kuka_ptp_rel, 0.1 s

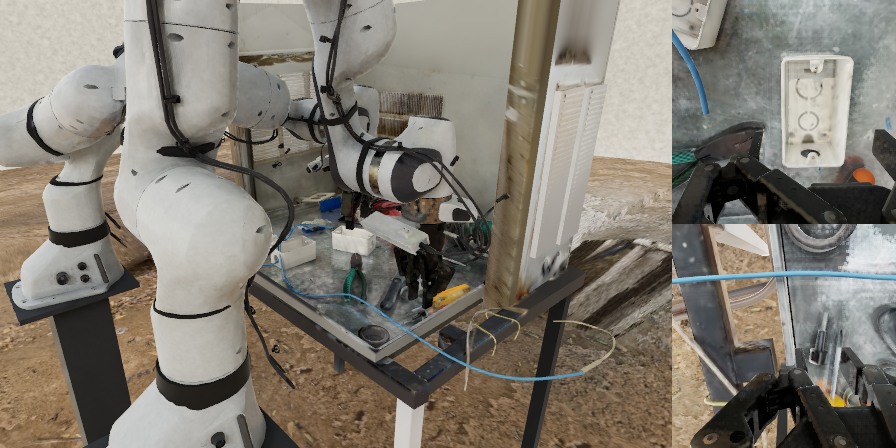R joints -1 7 0 -150 -3 156 6, 437 -313 56, 0 -1 -100, 11 99 -1, 35. L joints 96 -68 -106 -99 -69 107 74, 579 12 75, 0 1 -100, 92 39 0, 88. Camera -192 -783 520, 61 70 -37, 75 -66 0

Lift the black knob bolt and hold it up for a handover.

R: PTP_REL {A1 0.78, A2 1.23, A3 -0.57, A4 0.66, A5 -0.73, A6 0.40, A7 4.18}
R: GRIP(20.6)
L: PTP_REL {A1 0.15, A2 -0.40, A3 -0.41, A4 0.05, A5 -0.46, A6 0.34, A7 0.11}
